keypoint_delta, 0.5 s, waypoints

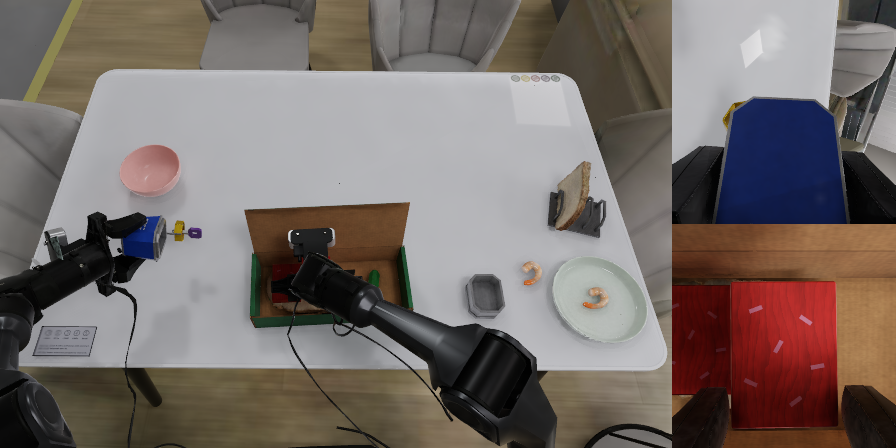R -29 811 324, -3 94 33, 100 1 7, 56. L -338 722 379, 48 48 74, 15 -87 47, 53. Camera 896, 1 87 49, 100 -1 0

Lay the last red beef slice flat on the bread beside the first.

R498527503507502500499501498 L500500500499506497501494503
